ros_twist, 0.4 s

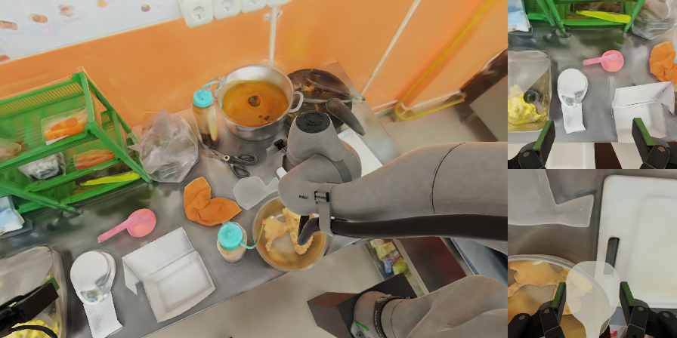R 421 -227 103, -9 -1 -100, 22 -97 -1, 67. L 352 367 385, 48 0 -88, 2 -100 2, 90. Camera 215 3 878, 38 -16 -91, -38 -92 0

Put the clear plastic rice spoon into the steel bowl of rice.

right_twist: {linear: {x: -0.095, y: 0.050, z: -0.019}, angular: {x: -0.03, y: 0.15, z: -0.19}}
right_gripper: {position: 0.027}
left_twist: {linear: {x: 0.000, y: 0.000, z: 0.000}, angular: {x: 0.00, y: 0.00, z: 0.00}}
left_gripper: {position: 0.090}
